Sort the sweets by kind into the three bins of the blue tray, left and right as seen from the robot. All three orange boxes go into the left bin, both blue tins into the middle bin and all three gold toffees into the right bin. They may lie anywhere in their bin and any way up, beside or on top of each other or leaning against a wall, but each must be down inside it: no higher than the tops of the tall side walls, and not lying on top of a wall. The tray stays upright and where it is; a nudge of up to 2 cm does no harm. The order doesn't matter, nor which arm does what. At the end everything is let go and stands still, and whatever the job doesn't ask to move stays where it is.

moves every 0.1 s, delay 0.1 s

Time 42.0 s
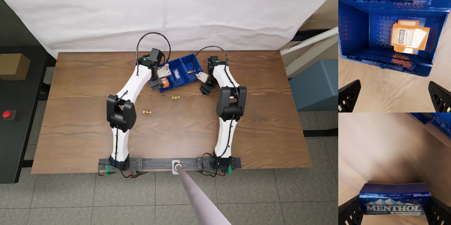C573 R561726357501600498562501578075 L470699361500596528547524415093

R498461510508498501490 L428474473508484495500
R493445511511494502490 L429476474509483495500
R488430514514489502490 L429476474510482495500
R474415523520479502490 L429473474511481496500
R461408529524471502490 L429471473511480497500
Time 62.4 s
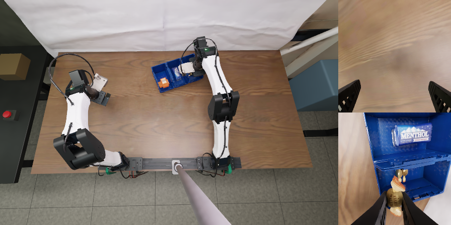C573 R537700379490596526472472592020 L402692336486592538590528466093

R508534515497491501490
R500533506496494502490
R496526503498496501490
R494526502498498500490
R495528499497499499490
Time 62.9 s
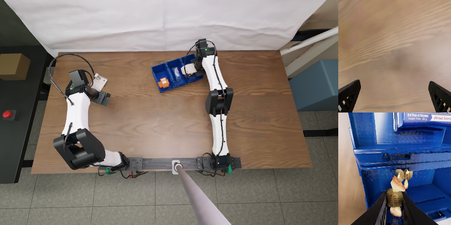C573 R540713382490597521466477591020 L402692336486592538590528466093

R498529497496499497490
R498521496497499498490
R498511498
R499504499
hold
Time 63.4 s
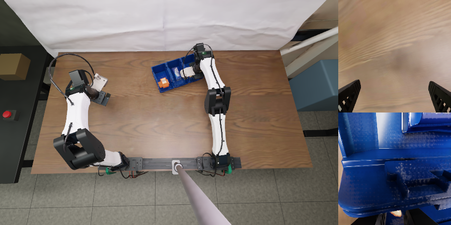C573 R539721382491598518465480592020 L402692336486592538590528466093

hold
R500497501500500499514
R500493502501500500514
R499489504502500500512
R499485505504500500500
R499471506506500500500
